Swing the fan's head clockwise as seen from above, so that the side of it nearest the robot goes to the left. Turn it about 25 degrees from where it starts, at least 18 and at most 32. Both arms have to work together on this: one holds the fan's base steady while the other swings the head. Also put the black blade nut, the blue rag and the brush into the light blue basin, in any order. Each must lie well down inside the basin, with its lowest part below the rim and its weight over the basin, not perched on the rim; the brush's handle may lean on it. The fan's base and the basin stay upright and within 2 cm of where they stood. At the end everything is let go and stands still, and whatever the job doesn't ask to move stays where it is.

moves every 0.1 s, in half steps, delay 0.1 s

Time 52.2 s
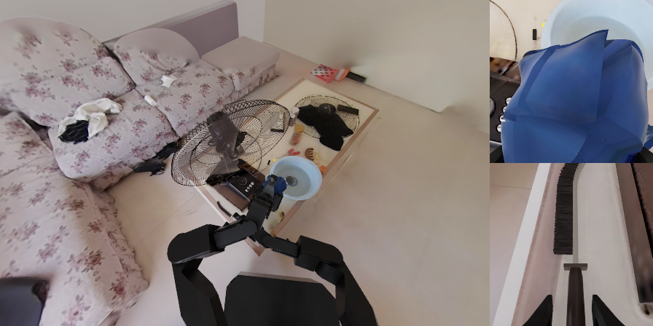C559 R479726292442566547563500578026e580686247 L524663311534572561588499453066e440648254

R498500496498498500488 L551504528496502504504
R498500496498498500490 L552506538494500505500
R500500498500500500492 L566510546490502505500
R500498498500500500493 L555502527494504505500e556474521
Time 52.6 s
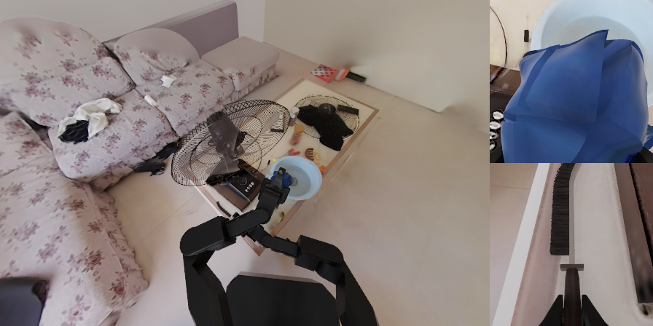C559 R479726292442566547563500578013e580685247 L533668318531576556588499452066e450646259

R498500496500498500495 L547500532496500504500e554470517
R498500498500500500495 L548502542497500506500
R500500500500500500504 L567510546492502505500
L555506525494502503500
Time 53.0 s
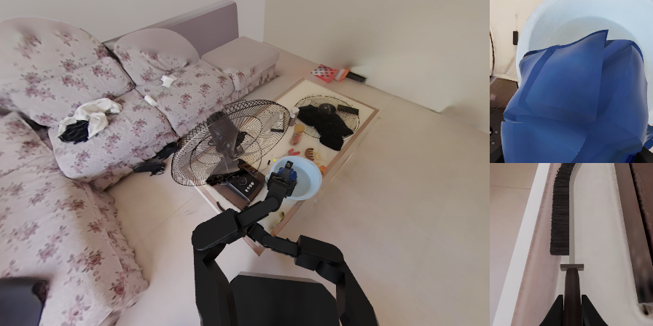C559 R479726292442566547563500578013e580685248 L539671324529580552588499453066e459644262

L547502532496500504500
L552502541495502507500
L565510548493500507500
L555500527
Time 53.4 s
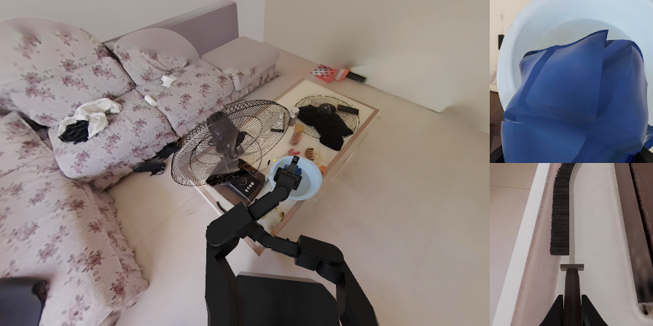C559 R479726292442566547563500578013e580685248 L549676332526585546587499451066e473643265

L540512524496498502500
L537526531494500505500
L548540536493498507500
L544522518
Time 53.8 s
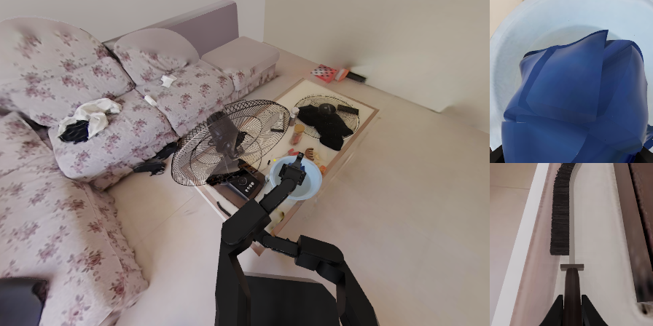C559 R479726292442566547563500578013e580685248 L554681338524587542587499451066e484642266

L529532505
L515550507
Re500490504 L512576503
Re498490504 L518560494
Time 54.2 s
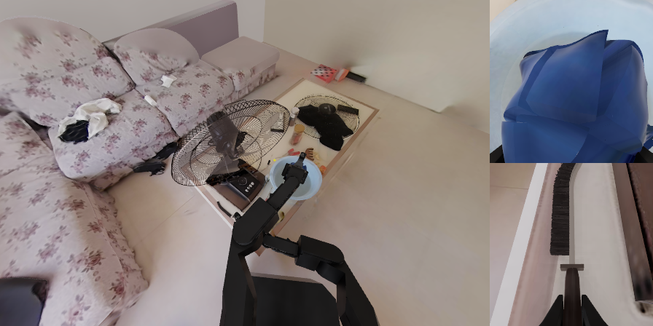C559 R479726292441566547563501578013e580685247 L559690342523588542588499452066e494644265

L525548490498504502500
L528536495
L524540496
L519538490
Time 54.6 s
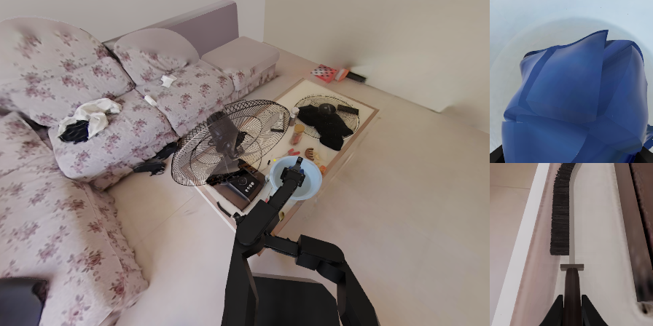C559 R479726292441566546562500578013e580684248 L559700342523588541588499453066e497649265

L517530490498504504500
L522518494
L524516496
L523514492
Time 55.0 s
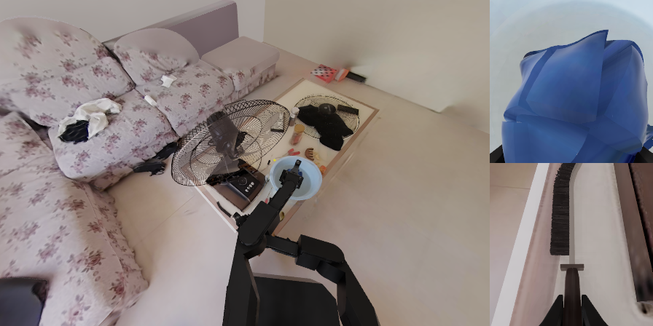C559 R479726292442566547563500578013e580684248 L559707342523589540588499453065e498652264

L521512492
L520508494
L521510492
L523514490
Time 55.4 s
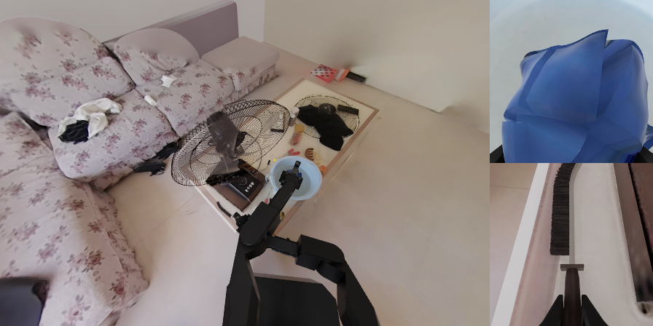C559 R479726292442566547563500578013e580684248 L559710343522589539588499453065e499653264

L523516490
L523510490
L523506490
L523504490
